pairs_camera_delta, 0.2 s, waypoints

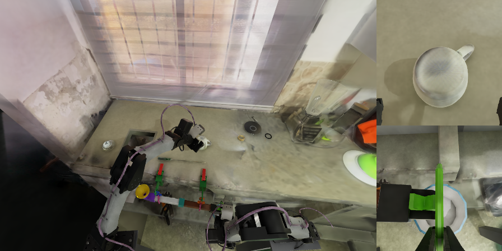R 187 486 889, 7 0 100, 99 13 -7, 5. L 51 84 947, 55 11 83, 63 60 -50, 89. Camera 875, 0 -64 -77

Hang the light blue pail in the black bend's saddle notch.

R: position x=-7 y=+5 z=+8 rotation rx=+0.4 ry=+2.1 rz=+0.1 grip=-5 | L: grip=+1
